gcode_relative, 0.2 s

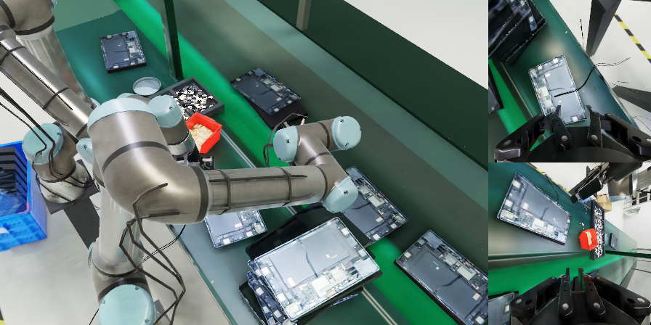R 578 -87 204, -3 67 -74, -5 74 67, 22. L 333 -17 130, 18 -8 -98, -82 54 -19, 57. Camera 34 -684 1096, 36 52 -77, 83 -56 1

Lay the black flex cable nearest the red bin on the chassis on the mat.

T1 G91 G1 X0.7 Y-0.3 Z1.8 A0.5 B0.2 C0.1 S22.0
T2 G91 G1 X0.0 Y0.0 Z0.0 A0.0 B0.0 C0.0 S57.1
